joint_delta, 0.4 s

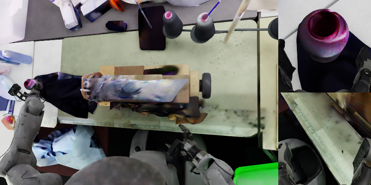R joints -146 -52 87 -128 -90 -23 -8, 155 -102 100, 51 75 -41, 83 -56 0, 109. L joints 76 -26 -58 -52 -7 16 4, 381 791 72, 56 63 -54, 75 -66 1, 108. Camera 305 -196 947, 5 30 -95, 2 -95 -30

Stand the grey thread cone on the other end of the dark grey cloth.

R500500500500500500500501 L793724408227236557642501
